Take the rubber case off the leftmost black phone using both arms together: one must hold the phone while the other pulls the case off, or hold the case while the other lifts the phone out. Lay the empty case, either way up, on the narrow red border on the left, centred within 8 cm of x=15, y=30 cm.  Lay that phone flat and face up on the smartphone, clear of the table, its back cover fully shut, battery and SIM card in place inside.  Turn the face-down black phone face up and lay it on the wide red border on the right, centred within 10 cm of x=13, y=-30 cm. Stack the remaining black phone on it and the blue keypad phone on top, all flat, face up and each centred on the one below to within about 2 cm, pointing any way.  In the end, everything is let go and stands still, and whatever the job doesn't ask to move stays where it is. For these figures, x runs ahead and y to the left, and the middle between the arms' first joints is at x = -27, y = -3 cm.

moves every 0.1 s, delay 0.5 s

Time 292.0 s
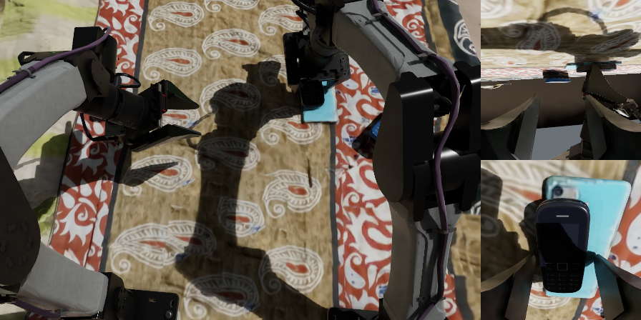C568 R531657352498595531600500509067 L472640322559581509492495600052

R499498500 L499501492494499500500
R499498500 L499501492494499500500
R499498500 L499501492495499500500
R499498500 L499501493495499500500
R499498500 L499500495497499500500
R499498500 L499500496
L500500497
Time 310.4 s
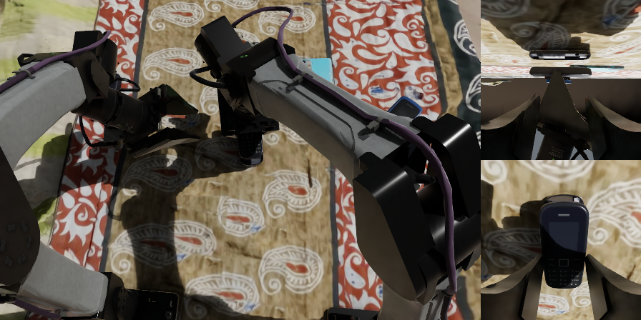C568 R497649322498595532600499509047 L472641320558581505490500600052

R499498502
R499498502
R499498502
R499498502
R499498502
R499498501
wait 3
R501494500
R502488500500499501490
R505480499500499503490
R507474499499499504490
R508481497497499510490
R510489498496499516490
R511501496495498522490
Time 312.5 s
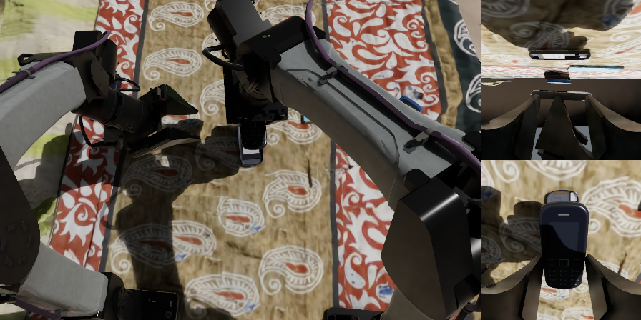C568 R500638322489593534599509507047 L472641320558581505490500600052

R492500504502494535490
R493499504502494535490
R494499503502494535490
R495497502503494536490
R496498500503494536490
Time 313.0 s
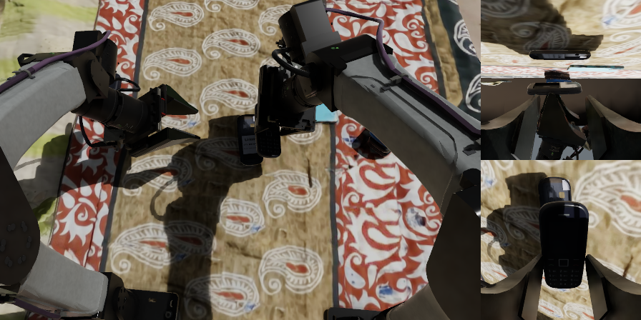C568 R507642320462589527592539502047 L472641320558581505490500600052

R497500498502494535490
R495501498501494528490
R494503497500494524490
R495506495498494522490
R498511496497496515490
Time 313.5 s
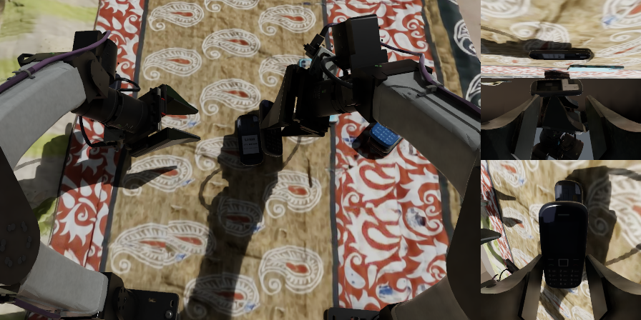C568 R509642321433570527572569501047 L472641320558581505490500600052

R501515497497498509490
R501516498498500505490
R501515496497499505490
R501516495497499504490
R501515495497499504490
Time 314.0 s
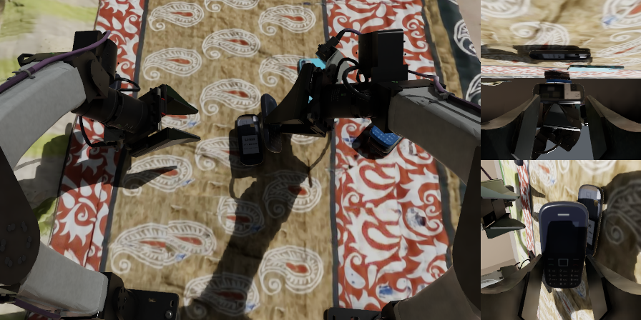C568 R509640322417549527552585505047 L472641320558581505490500600052

R501515495497499504490
R501515495497499504490
R501516494496499504490
R501516494496499504490
R500513495496498504490
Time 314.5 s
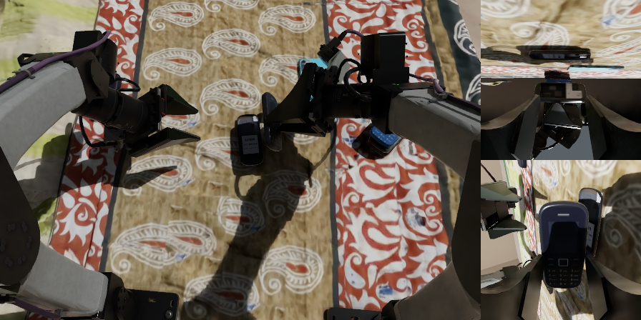C568 R509640323416547528551586505047 L472641320558581505490500600052

R499510496498498504490
R499509496498498504490
R499508496498498504490
R499508496498498504490
R499508496498498504490
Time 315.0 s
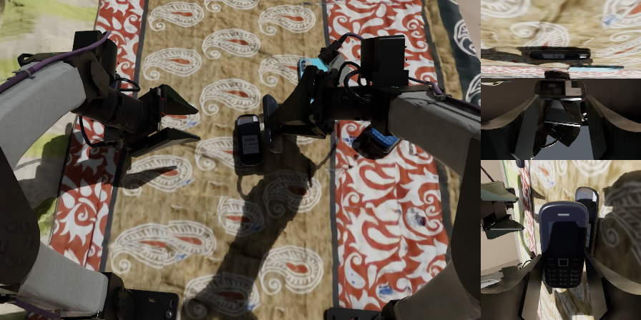C568 R509642323417548528551586504047 L472641320558581505490500600052

R499508496498498504490
R499508496498498504490
R499508496498498504490
R500508495498498503490
R500505496498499503490
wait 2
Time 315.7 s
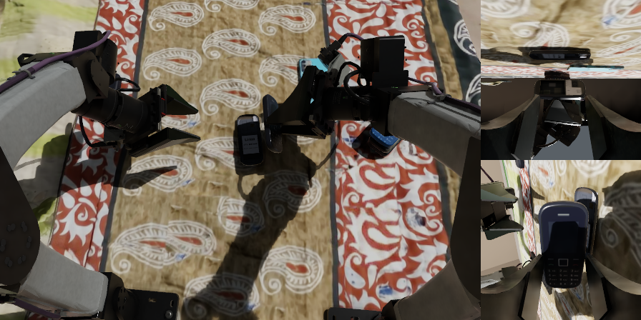C568 R509642323416547528550586504047 L472641320558581505490500600052

hold
hold
hold
hold
hold
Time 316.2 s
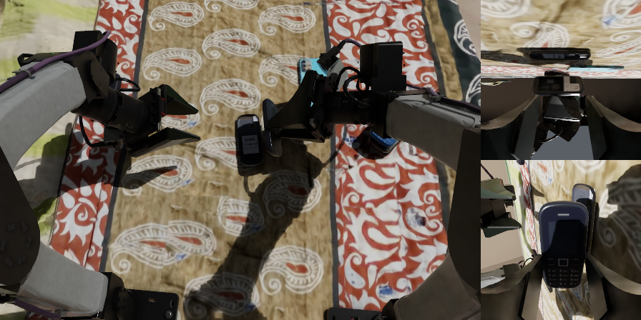C568 R509644322415545526548588503047 L472641320558581505490500600052

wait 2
R501500499500500496490
R502501498501500492490
R504501496501500484490
R507500495502501476490
R508495495504500471490
R508488496507499469490
R510487496508499468490
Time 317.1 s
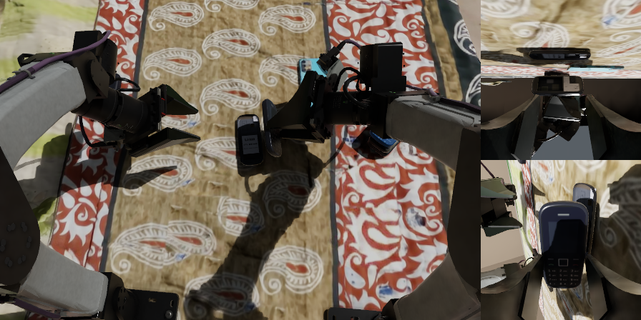C568 R509644321414545526547588503047 L472641320558581505490500600052

R513490495506499467490
R514492494505500467490
R515491494505500466490
R517489493506500466490
R518486494507500466490
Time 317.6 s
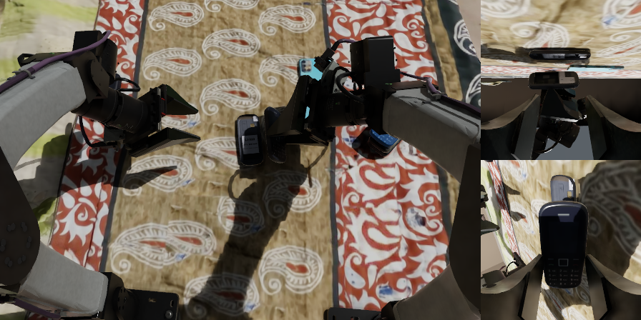C568 R511647319427564525566575502047 L472641320558581505490500600052

R520484495507500466490
R521483496508500466490
R522483496508500466490
R522483496508500467490
R521485498507500471490
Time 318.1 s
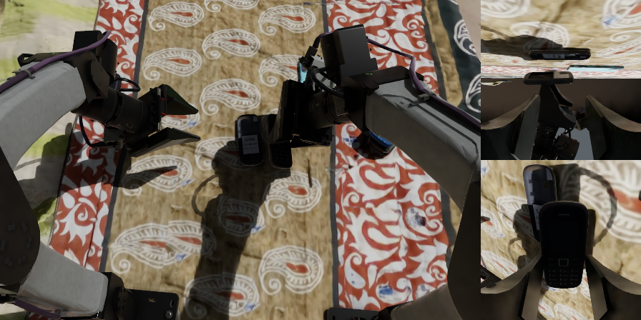C568 R512648316452584526588548504047 L472641320558581505490500600052

R521488500507501475490
R519496501506502481490
R516503502505501485490
R514508501504501488490
R512512499503501489490
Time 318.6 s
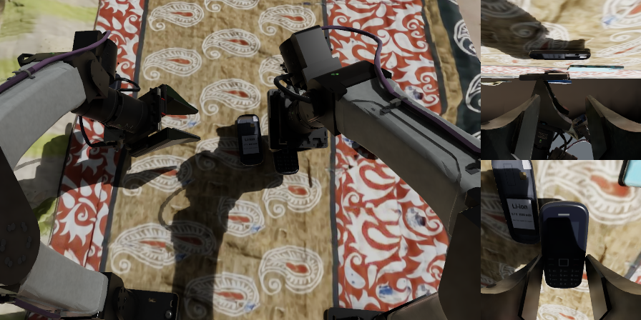C568 R514648314481594528598518508047 L472641320558581505490500600052

R510512501503500491490
R507508503504500492490
R507505505504500492490
R507505505504500492490
R507505504504500493490
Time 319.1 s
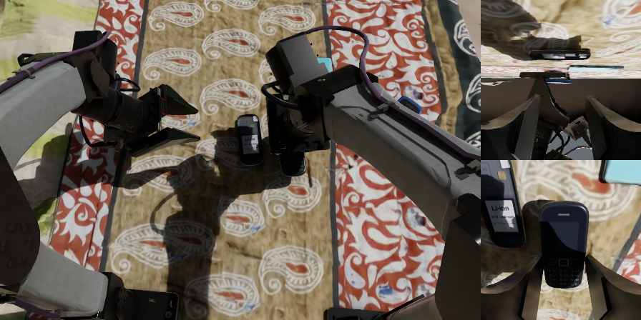C568 R518650313493595531600504508047 L472641320558581505490500600052

R504503501503499494490
R501500500502499496490
R500498501502499497490
R500498501502499496490
R501499500502499496490
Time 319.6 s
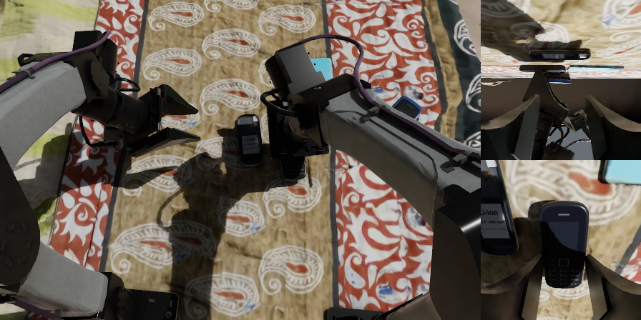C568 R518654313495595531600503508047 L472641320558581505490500600052

R502499500502499496490
R502499500502499496490
R502498500501499496490
R502498500501499496490
R502498500501499496490
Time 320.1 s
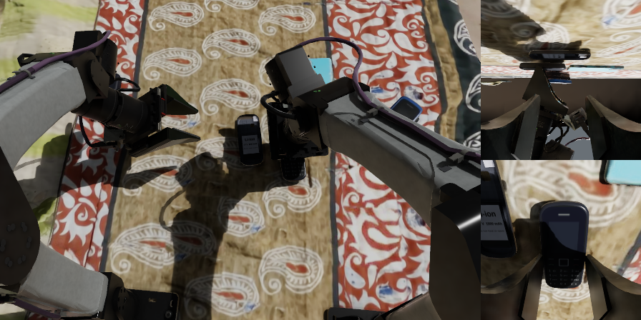C568 R518655313495595531600503508047 L472641320558581505490500600052

R502498500501499495490
R502498500502499495490
R502497500502499495490
R502497500502499496490
R502497500502499496490
R502497500502499496490
R502498500502499495490
R502499501502499495490
R502499500501499496518
R503499501501500496518
R504499501502500496516
R504499501501500496500
R504499501501500496500
R504499501501500496500
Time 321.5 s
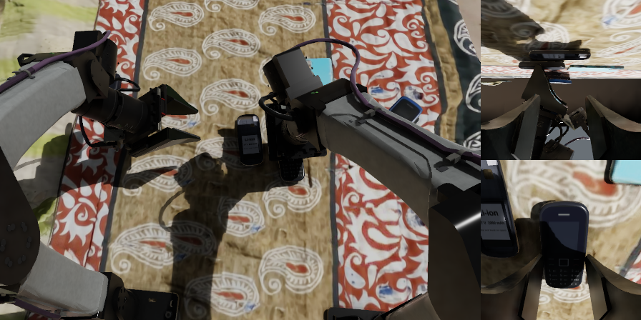C568 R517656312494595531600503509047 L472641320558581505490500600052

R504499501501500496500
R504492501501500496500
R504484501501500496500
R504470501501500496500
R503455501502500496500
R503450502501502497500
R504450499500505497500
R503462499498512498494
R502473500496518499494
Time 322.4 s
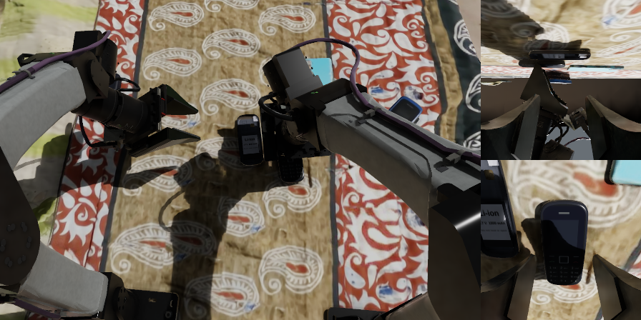C568 R517655313494595531600503509064 L472641320558581505490500600052

R501484501495523499490
R500494503493526499494
R500501503491528499491
R501501504491529499494
R501499506492529499490
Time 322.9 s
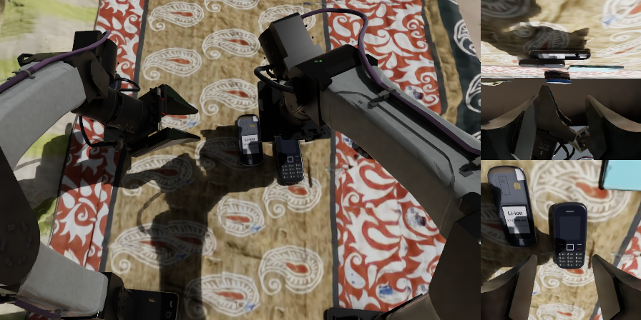C568 R515642316494594532600506503061 L472641320558581505490500600052

R501497506493529499494
R500498506493529499491
R501499505492529499494
R501499505491530500491
R502500504491530500494
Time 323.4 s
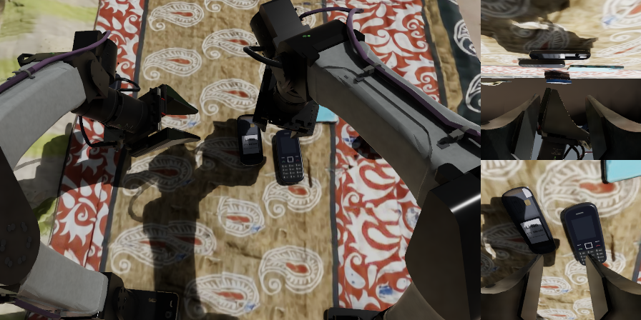C568 R511642320497597526596510474047 L472641320558581505490500600052

R502500504491530500491
R501500503490530500494
R500500503490529501491
R500500503490529501494
R500500502489529501491
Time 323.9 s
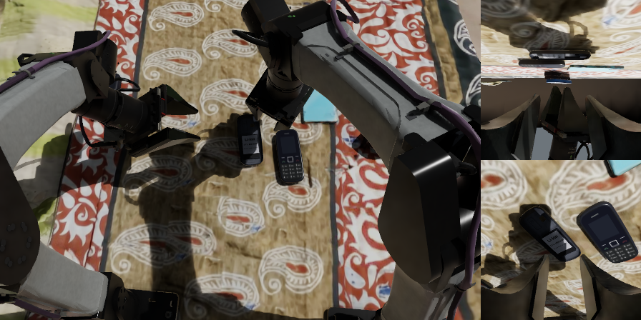C568 R507643325499598520581512443034 L472641320558581505490500600052

R500500502489529501494
R500500502489529501491
R500501501489530501494
R501502500489528500494
R501504499489525500500
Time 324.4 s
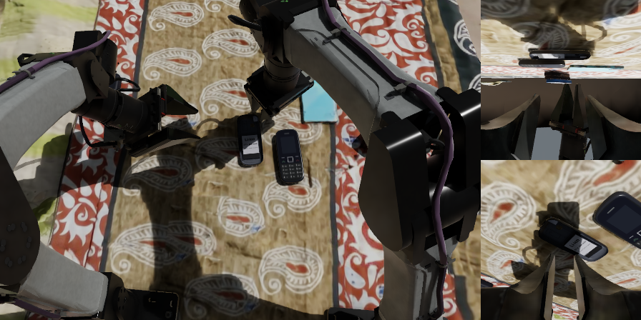C568 R503645330499599513557511418020 L472641320558581505490500600052

R503508496490520499500
R504511495492515498500
R506508493493510497500
R507510492494506497500
R507513492495504496500
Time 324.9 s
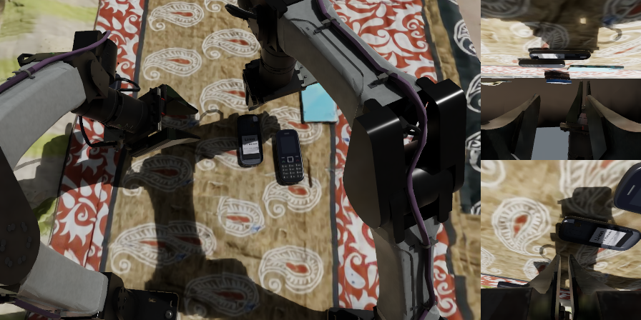C568 R500646335495600506526507404007 L472641320558581505490500600052

R507515492495502496500
R506515493496501496500
R506512495497501496500
R505513494497501496494
R505514494497501497494
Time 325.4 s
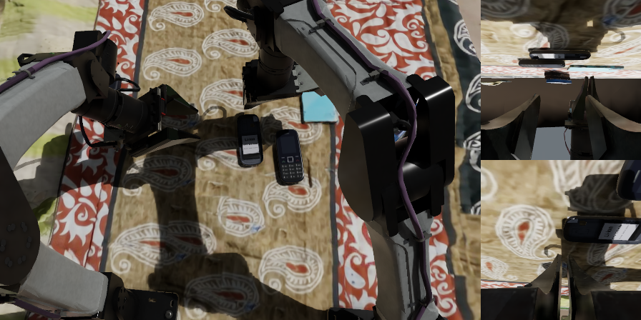C568 R498649335494600503512504401006 L472641320558581505490500600052

R505513494496500496500
R505510494497500496500
R505507495497500497500
R506504496498500497500
R506504495497500497500
